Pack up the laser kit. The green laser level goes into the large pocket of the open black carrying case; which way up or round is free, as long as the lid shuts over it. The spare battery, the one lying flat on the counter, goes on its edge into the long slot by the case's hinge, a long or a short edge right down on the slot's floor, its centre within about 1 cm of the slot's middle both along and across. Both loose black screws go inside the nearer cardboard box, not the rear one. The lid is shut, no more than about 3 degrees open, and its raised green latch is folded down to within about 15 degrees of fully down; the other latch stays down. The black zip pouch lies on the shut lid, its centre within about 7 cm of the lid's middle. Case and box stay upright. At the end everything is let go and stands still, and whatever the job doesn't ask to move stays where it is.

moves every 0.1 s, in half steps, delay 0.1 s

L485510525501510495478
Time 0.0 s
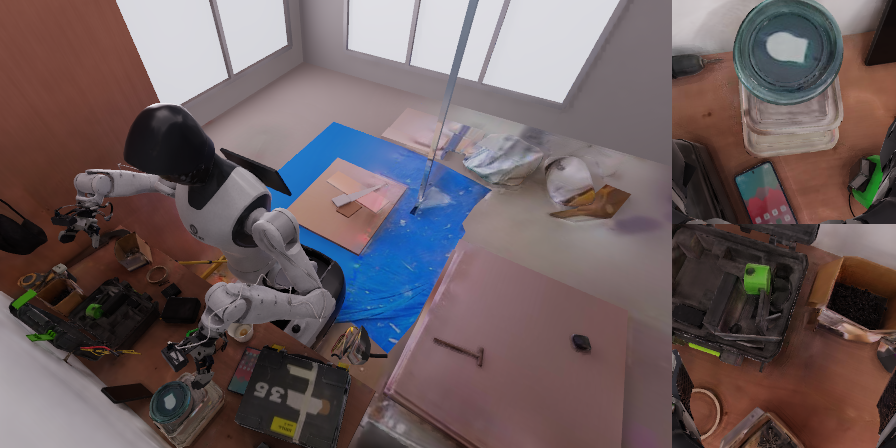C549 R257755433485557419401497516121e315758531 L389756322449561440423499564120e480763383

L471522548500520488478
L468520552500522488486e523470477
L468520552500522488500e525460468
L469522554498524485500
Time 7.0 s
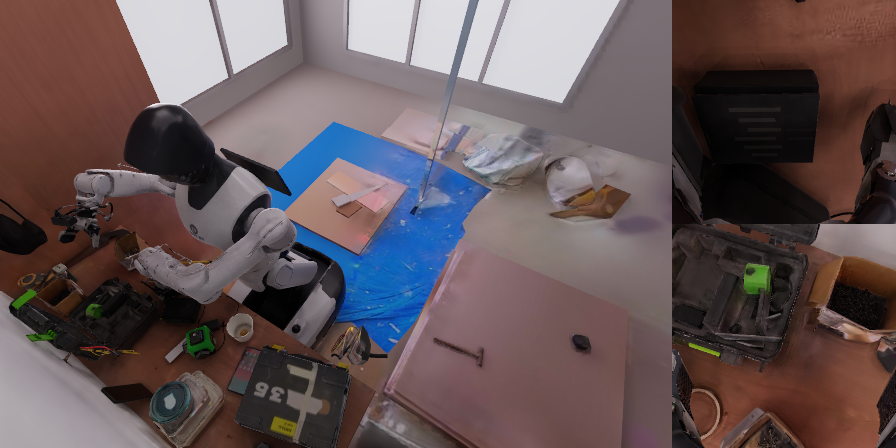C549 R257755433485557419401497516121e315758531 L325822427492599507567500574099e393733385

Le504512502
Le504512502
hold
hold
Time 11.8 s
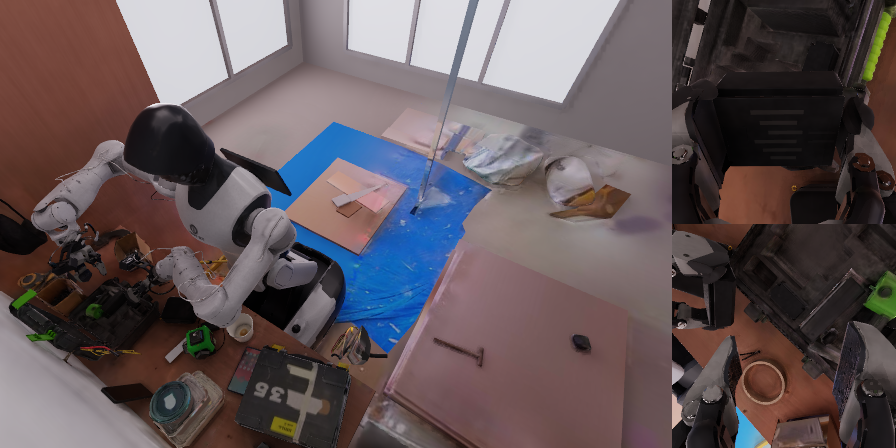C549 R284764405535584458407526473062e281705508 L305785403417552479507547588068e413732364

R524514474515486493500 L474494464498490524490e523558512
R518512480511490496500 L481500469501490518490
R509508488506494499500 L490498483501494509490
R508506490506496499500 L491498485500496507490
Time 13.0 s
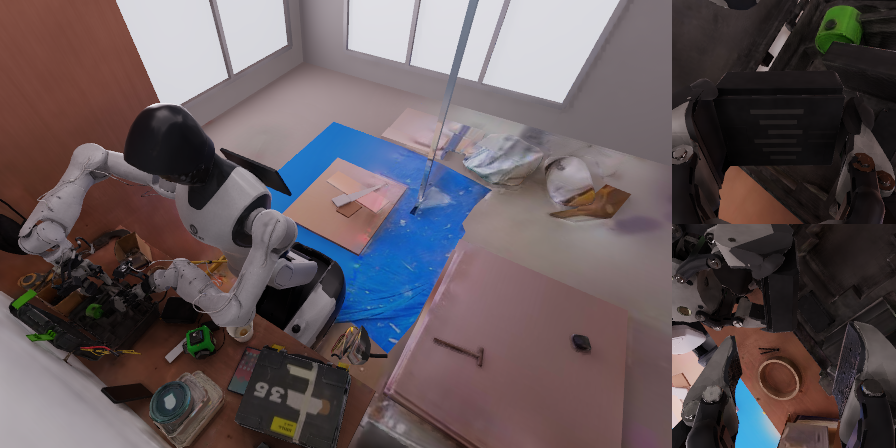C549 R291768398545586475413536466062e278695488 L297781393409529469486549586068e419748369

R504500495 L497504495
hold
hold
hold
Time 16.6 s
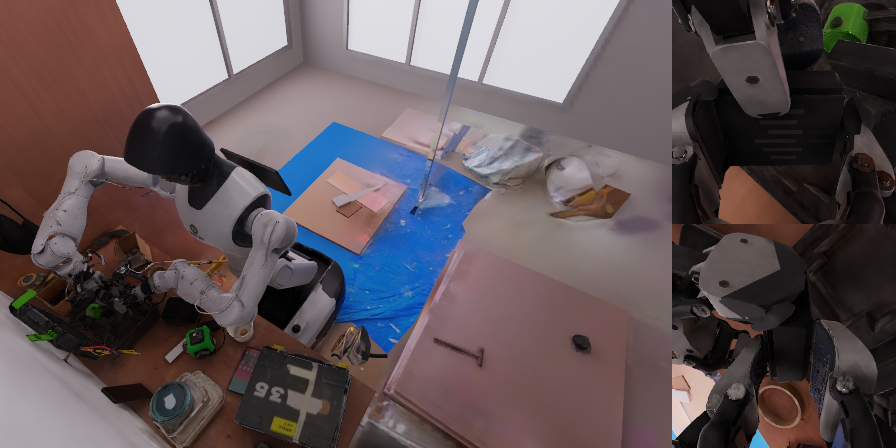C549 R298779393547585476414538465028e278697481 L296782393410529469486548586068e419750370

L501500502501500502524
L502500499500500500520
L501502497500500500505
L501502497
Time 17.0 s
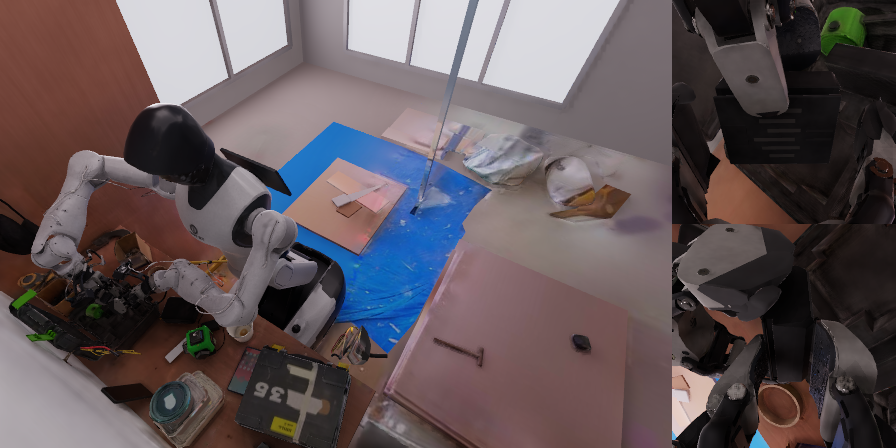C549 R297779394547585476414537465028e278697481 L296781393409528469486548587090e420751370

L501504495
L501504495
L513502499
L524498504
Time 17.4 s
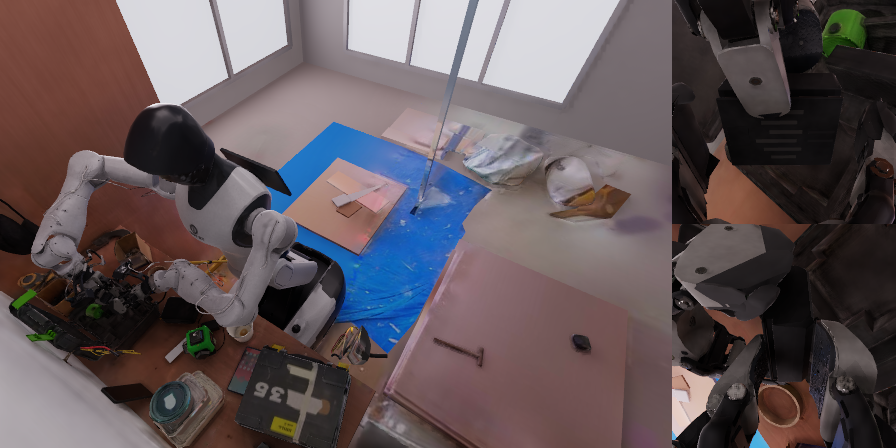C549 R297779394547585476414537465028e278697481 L297781393409528469485548587091e421751370

L542492512
L557486517e541516491
R497502499502488511490 L554490512500508488500e550508482
R493502497504476523490 L548500506503516477500
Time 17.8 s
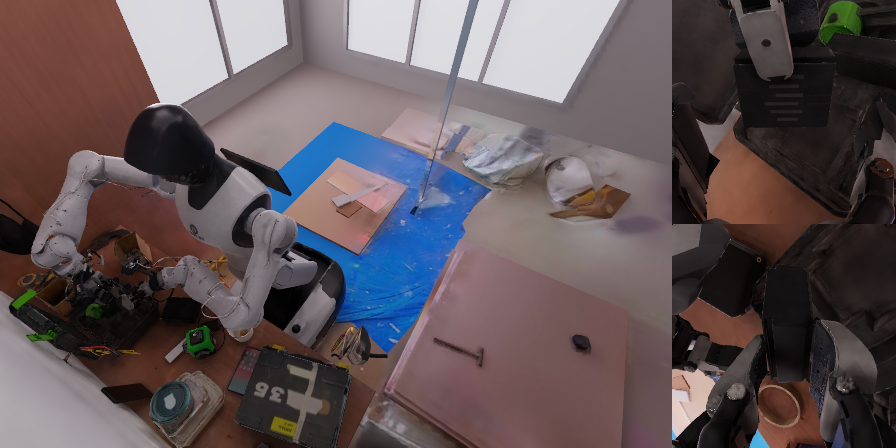C549 R297779394546586477414537464028e278697481 L305779396409529470487549586091e426750367

R490500492505472527490 L546492484499522475500
R488498491502472527490 L551492472498524473500
R483500491502472527490 L557492459496522474500
R482500490505472527490 L560494457496522474500
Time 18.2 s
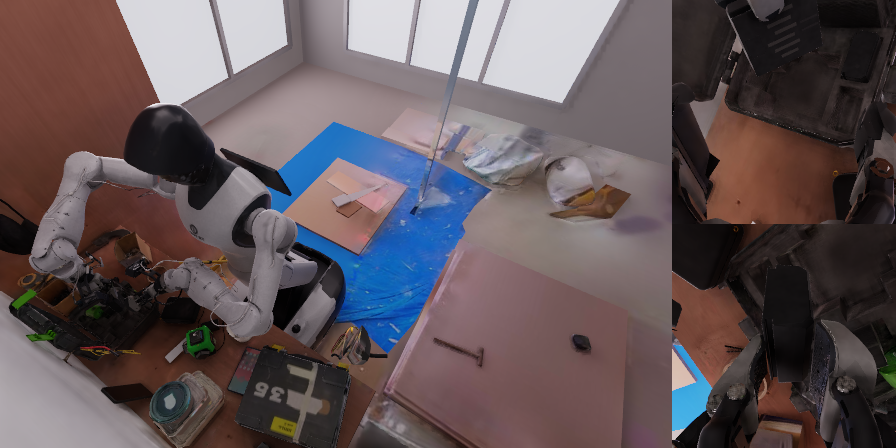C549 R294780393532594488418521447028e280693474 L317779394414549487515548586091e437744359

R490498492503482517490 L537496468498512485500
R485498490502482515490 L536494467497510488500e543478486
R474502488502478522490 L553502468498518478500e553470484
R480500486501484518490 L543498463498512485500
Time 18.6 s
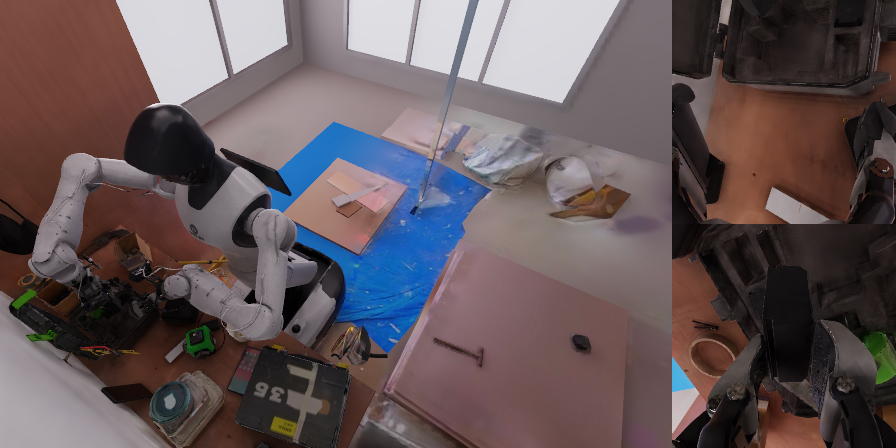C549 R290781392519598494424511435028e281691469 L327779388421561498532546583091e447737354

R476502484502482515490 L540496462498512485500
R461506477503476521490 L556504464498518478500
R470506481503484517490 L540496462497512483500
R466510474503484517490 L541496464497512483500
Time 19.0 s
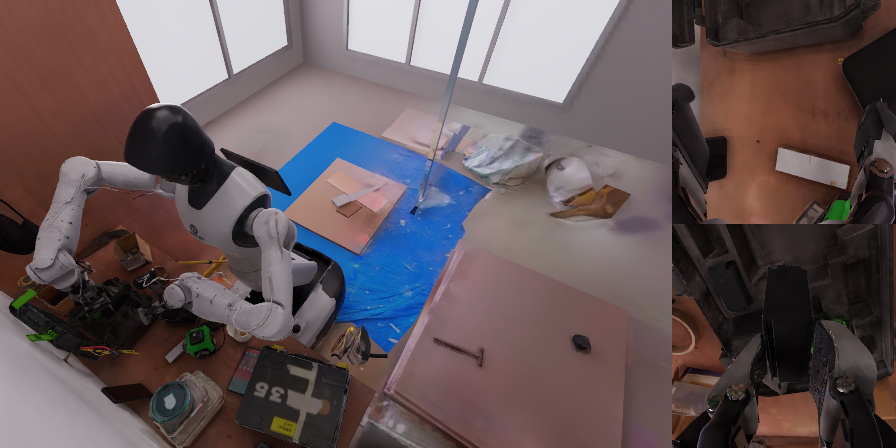C549 R285782389508600498432504427028e283691463 L336779382428570505546542578091e455730352

R448514464502476522490 L555502460498518478500
R462510472500482516490 L541500459498512485500
R465518472502484515490 L538498463498512485500
R452526463503478521490 L552502466498518478500
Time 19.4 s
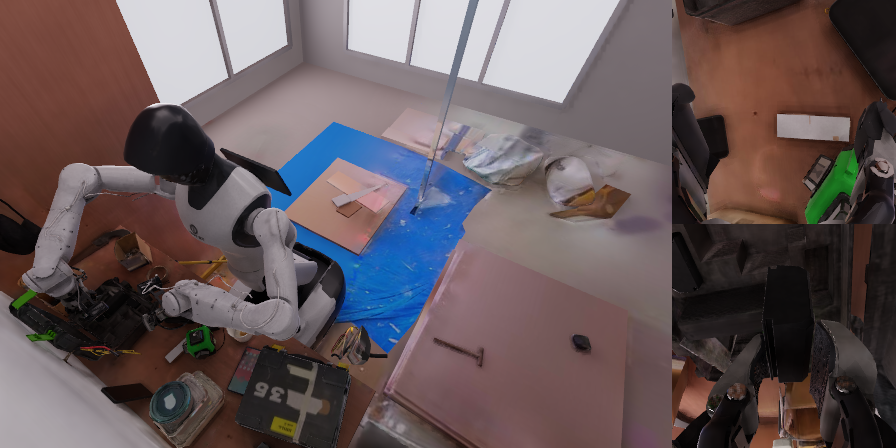C549 R275784383495600500443497418028e285693457 L345779378440578514561535571091e460724350

R466522471503484517490 L538500466497510483500
R486530485502490511490 L539500467496512481500
R492542491501490509490 L555504467497520476500e506480499
R500532496503492505490 L559500455496522474500e505476497
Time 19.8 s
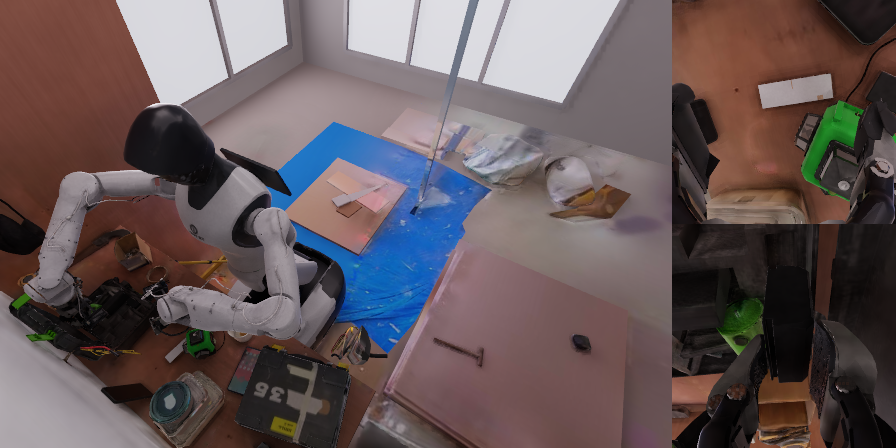C549 R270791379485599500452493413028e286697452 L356780372455587519575526561091e462719350

R502512496 L557500459498520473500
R500498496 L532498472497510483500
L525500476496510486500
L533502480499516482500
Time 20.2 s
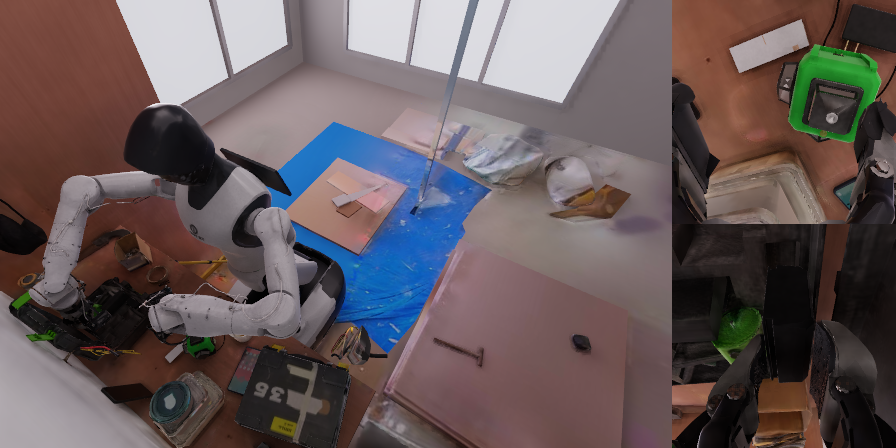C549 R270793379485599501453494412028e286698450 L364779367470593523585515550091e461714349

Re508486493 L532502476497512483500
Re509484492 L519500484498506492500e490438499
R497496499 L519500481498506492500e483412503
L521500480498506489500
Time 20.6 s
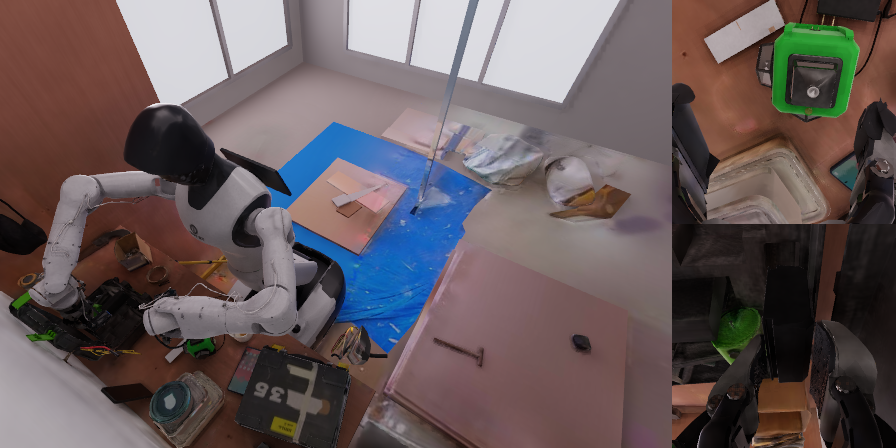C549 R270793379485599501453494412028e287697450 L368780366478594525589509544091e459706349

L521500476496506489500
L518500480495506491500
L516500484495504491500
L512500486496502493500
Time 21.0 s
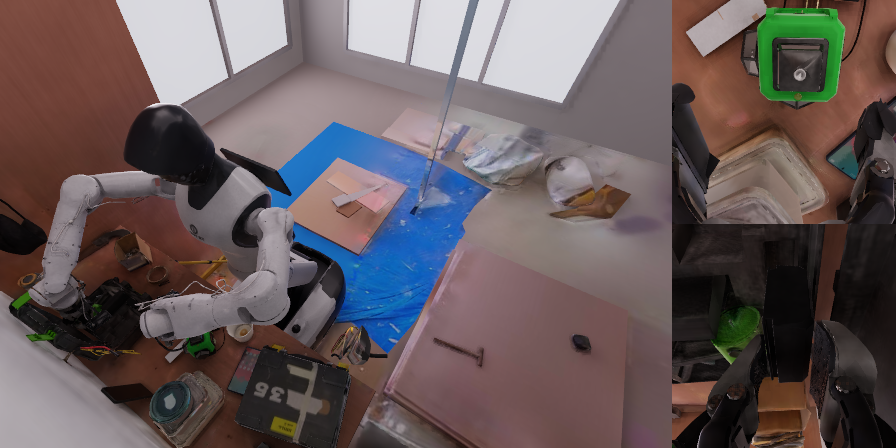C549 R270792379484599501453493412028e287696449 L372780363485596525592504540091e454691351

Re508486493 L512500486499504494500
Re509484492 L513500487499504494500e475454517
L510498485497502495500
L505498490
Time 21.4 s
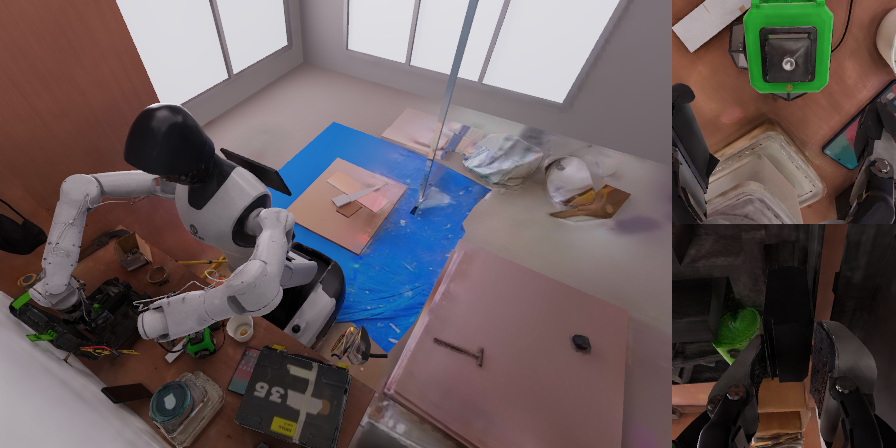C549 R270792379484599501453493412028e288695448 L374780362490596525593500536091e450683353

L503500493
L501500495
L501500495
L502500496
L501500495
L501500495
L501500495
L501500495
L501500497
L501500497
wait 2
R502506499503502510490
R504512500508504516490
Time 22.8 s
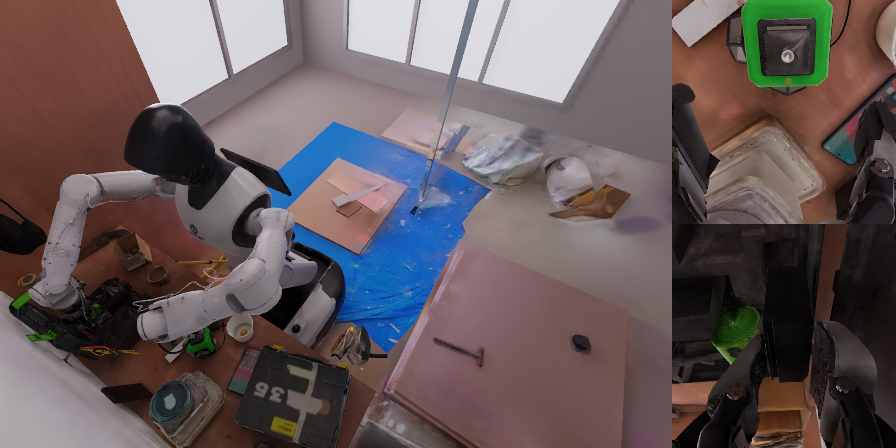C549 R270793379482598501452492412028e290694447 L374780361491597524593500537091e450682353

R508516502511502519490
R508516505512502521490
R504522502510500513490
R502530499
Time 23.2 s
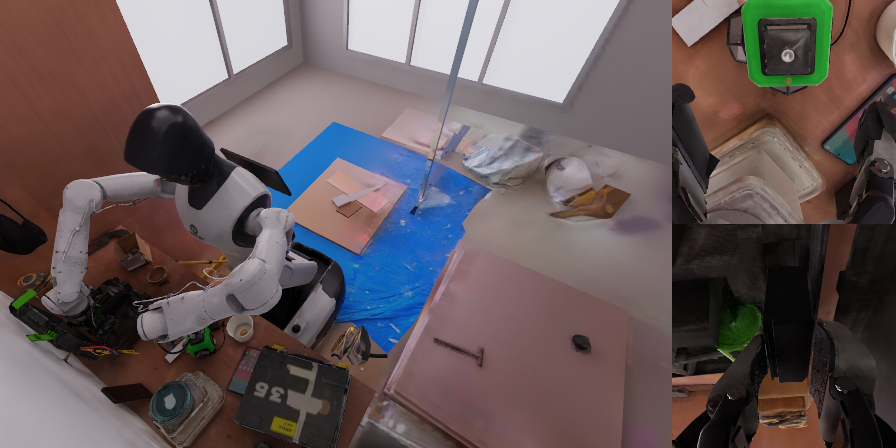C549 R272795379470595508452493412028e293695441 L374780361491597524593500537091e450682353

R497530502
R497526502
R500516500497500495490
R503510498494500490490
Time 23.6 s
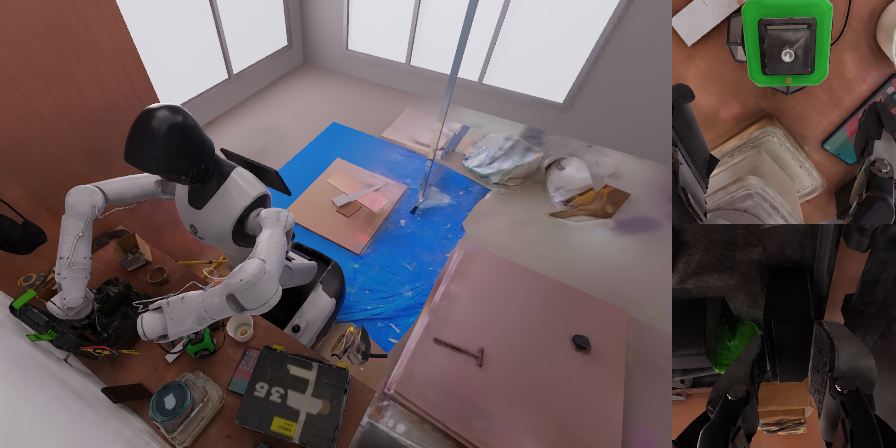C549 R272800378471595508452493412028e293698441 L374780361491597524593500537091e450682353

R497508502489498481490
R491512505486498473490
R493514504489500478490e482504525
R495514503494500490490e495500508
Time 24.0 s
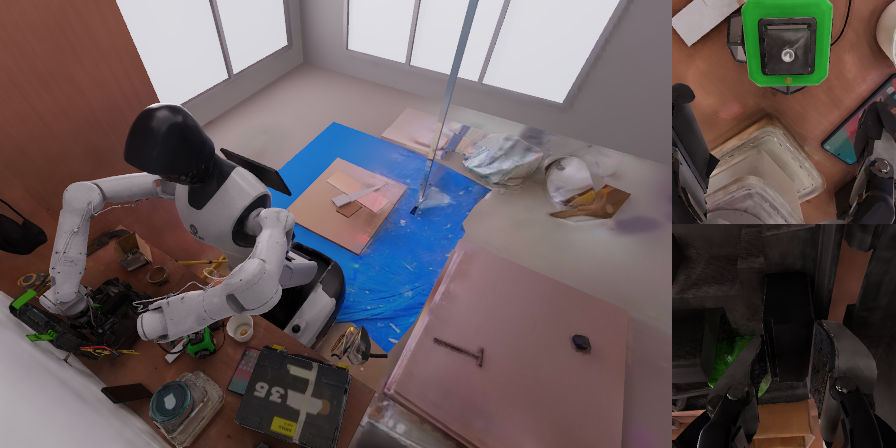C549 R271803379486599500452493412028e289699445 L374780361491597524593500537091e450682353

R497512502498500497490
R496508500
R496510500
R496512500
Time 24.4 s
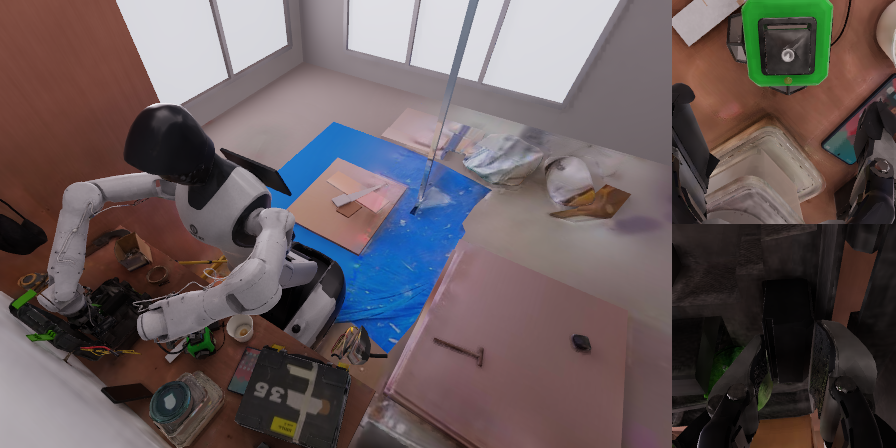C549 R270804379488599499452493413028e289700445 L374780361491597524593500537091e450682353

R497512499
R497510499
R498506501e506492494
Re506490494
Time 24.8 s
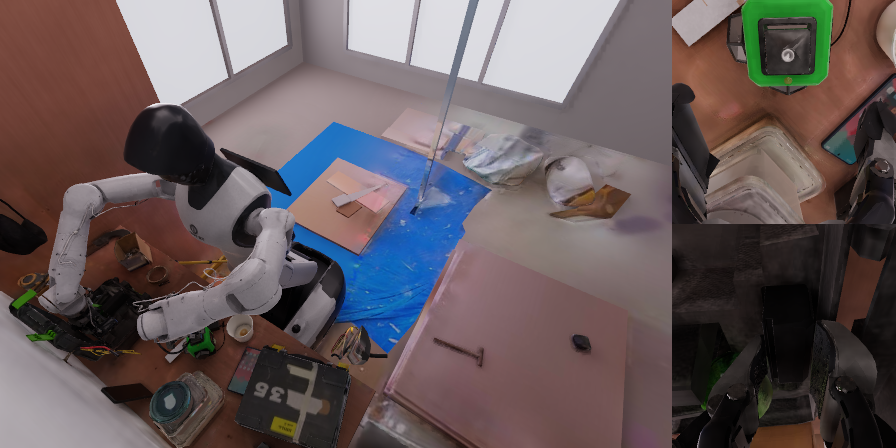C549 R270806379488599499452493413028e289700445 L374780361491597524593500537091e450682353

hold
hold
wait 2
R500498500499500498514
R501498502499500498511
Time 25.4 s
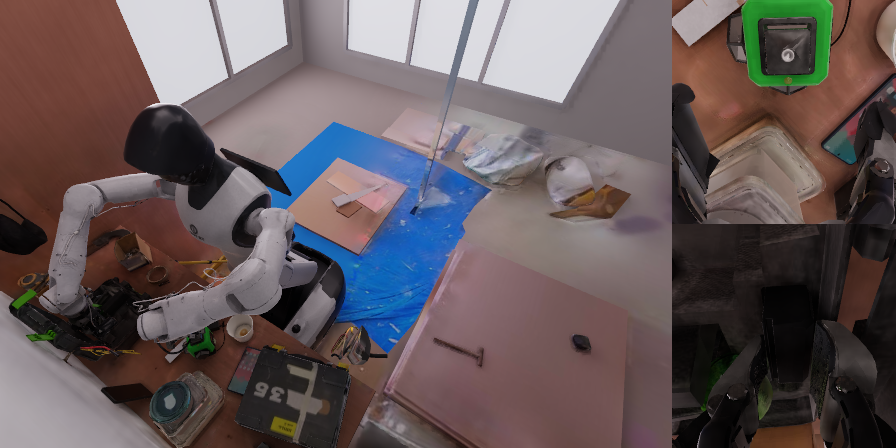C549 R270806379488599499452493413029e290699444 L374780361491597524593500537091e450682353

R500490504500500500508
R497484499
R501466506
R507454515
